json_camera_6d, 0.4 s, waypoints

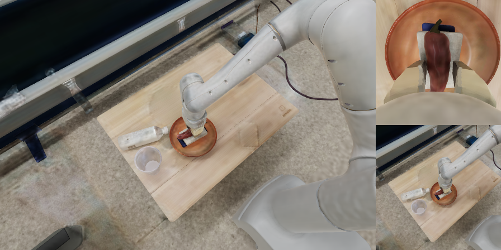R 22 22 914, 0 45 89, 54 75 -38, 51. Camera 900, 0 -45 -89
{"arm": {"position": [0.022, 0.022, 0.914], "rotation": [0.842, -0.481, 0.245, 0.539, 0.752, -0.378], "gripper": 0.051}}

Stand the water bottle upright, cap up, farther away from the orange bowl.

{"arm": {"position": [-0.009, 0.007, 0.891], "rotation": [0.862, -0.412, 0.297, 0.502, 0.776, -0.381], "gripper": 0.061}}
